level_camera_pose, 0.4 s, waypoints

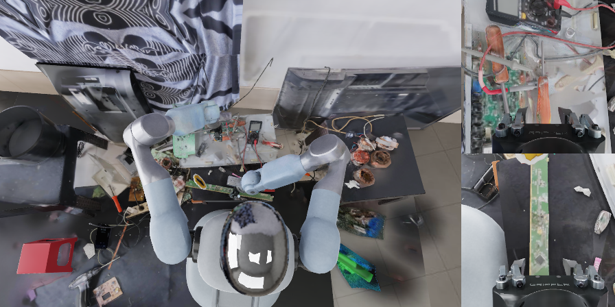R 7 1322 220, -31 95 6, 17 -1 99, 60. L -45 1235 494, 15 99 0, 0 0 -100, 49. Camera 1340, 0 95 31, 100 0 0
R502831305469595506517499599060 L489809373515599500500500400049

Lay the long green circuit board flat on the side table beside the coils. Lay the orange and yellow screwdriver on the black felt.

R501833304469595505517500599060 L490816373514599500499500400048
